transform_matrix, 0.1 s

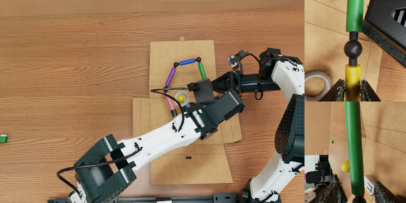R 357 -166 134, 11 91 -39, 17 -41 -90, 33. L 294 -158 126, 52 -31 -80, 16 -88 45, 13. Camera 20 33 895, 36 0 -93, -3 -100 -1
right matrix: 0.979 0.167 0.113 0.357 -0.036 -0.409 0.912 -0.166 0.199 -0.897 -0.394 0.134; gripper: 0.033
left matrix: 0.837 0.163 0.522 0.294 0.362 -0.880 -0.307 -0.158 0.409 0.446 -0.796 0.126; gripper: 0.013

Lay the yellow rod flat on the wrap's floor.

right matrix: 0.969 0.217 0.115 0.356 -0.016 -0.413 0.911 -0.192 0.245 -0.885 -0.397 0.143; gripper: 0.034
left matrix: 0.837 0.160 0.524 0.295 0.361 -0.880 -0.308 -0.159 0.412 0.447 -0.794 0.126; gripper: 0.000
